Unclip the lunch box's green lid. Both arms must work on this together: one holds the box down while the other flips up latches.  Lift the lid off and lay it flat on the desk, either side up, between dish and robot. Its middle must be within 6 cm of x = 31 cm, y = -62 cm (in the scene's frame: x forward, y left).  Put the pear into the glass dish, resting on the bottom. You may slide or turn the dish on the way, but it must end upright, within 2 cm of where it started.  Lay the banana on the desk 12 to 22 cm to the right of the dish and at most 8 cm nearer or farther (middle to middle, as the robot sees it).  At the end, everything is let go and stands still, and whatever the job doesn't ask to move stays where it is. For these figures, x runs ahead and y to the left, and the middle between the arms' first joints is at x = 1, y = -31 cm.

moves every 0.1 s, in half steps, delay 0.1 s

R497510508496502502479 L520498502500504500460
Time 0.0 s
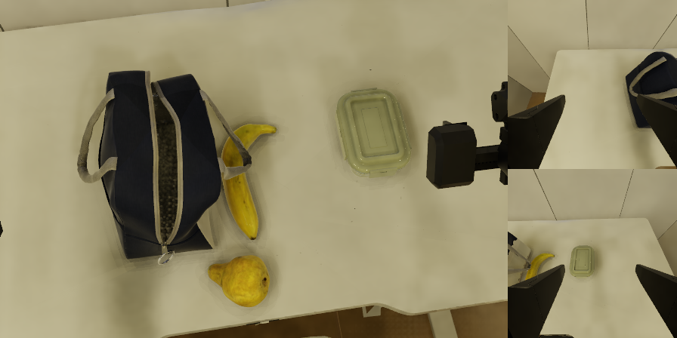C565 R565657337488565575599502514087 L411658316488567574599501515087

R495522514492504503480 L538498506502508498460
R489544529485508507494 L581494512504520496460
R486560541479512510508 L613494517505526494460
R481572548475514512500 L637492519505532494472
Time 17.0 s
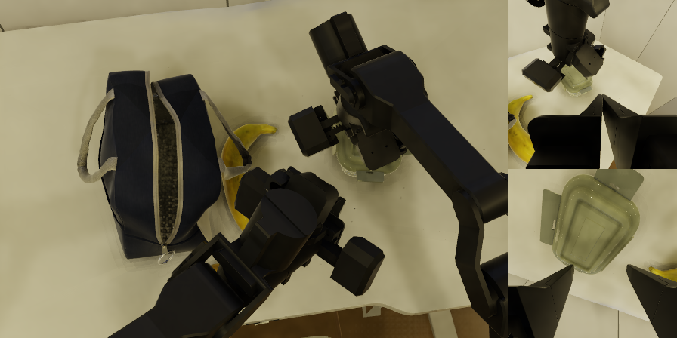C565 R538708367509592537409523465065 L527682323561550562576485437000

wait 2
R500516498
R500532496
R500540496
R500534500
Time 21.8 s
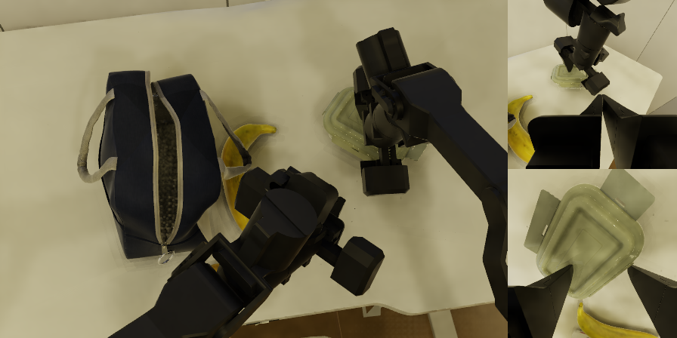C565 R544717361493596527514528405067 L527682323561550562576485437000

R525510492504412478500
R526512499506414478500
R524510502510414479500
R522510504512414481500
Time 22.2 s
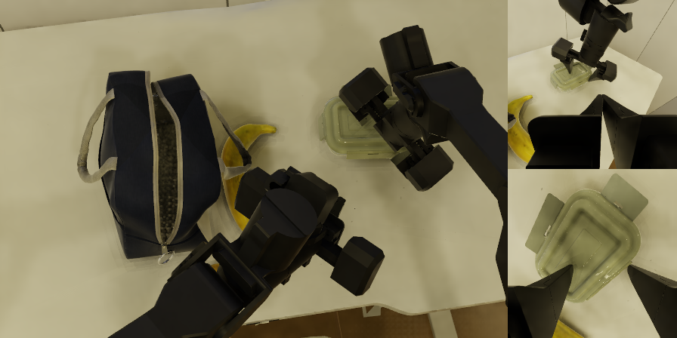C565 R549717362489596526569527433067 L527682323561550562576485437000

R522512506514416483500
R517512510515418487500
R517510512517420490500
R513510511519424494500
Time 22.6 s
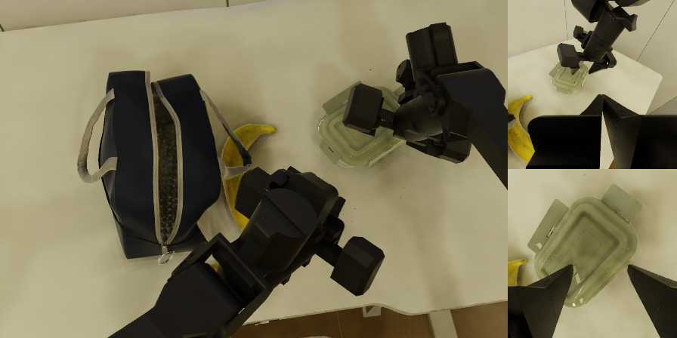C565 R552716364480593529596525486067 L527682323561550562576485437000

R509510511518428496500
R505512511518436498500
R503512510520440502500
R501514508518448500500
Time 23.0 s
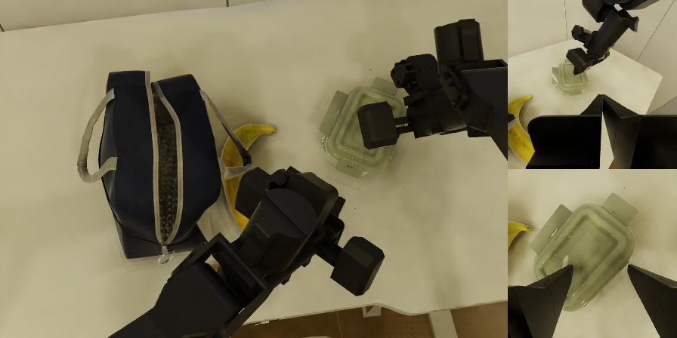C565 R553716367466589530591523535067 L527682323561550562576485437000

R501514506516458498500
R500502500508480497500
R501494492500500500500
R509472493494506499500
